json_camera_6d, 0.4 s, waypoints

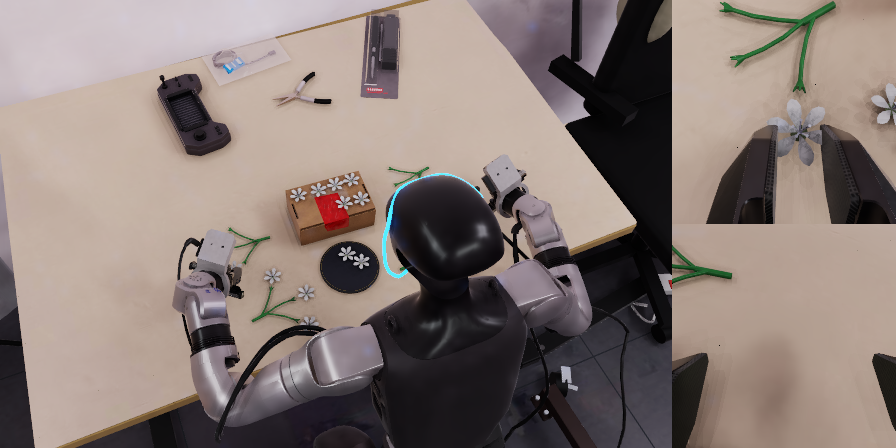R 283 -87 1296, -45 -44 78, 81 -57 14, 82. L -188 84 1183, 21 -16 96, 96 24 -17, 22. Camera 1070, 0 -56 -83
{"right": {"position": [0.283, -0.087, 1.296], "rotation": [-0.384, -0.692, -0.611, 0.808, -0.572, 0.141], "gripper": 0.082}, "left": {"position": [-0.188, 0.084, 1.183], "rotation": [0.204, -0.957, -0.208, 0.955, 0.241, -0.171], "gripper": 0.022}}

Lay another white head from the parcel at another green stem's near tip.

{"right": {"position": [0.283, -0.087, 1.296], "rotation": [-0.383, -0.692, -0.611, 0.808, -0.572, 0.141], "gripper": 0.082}, "left": {"position": [-0.184, 0.092, 1.210], "rotation": [0.206, -0.956, -0.207, 0.954, 0.243, -0.173], "gripper": 0.011}}
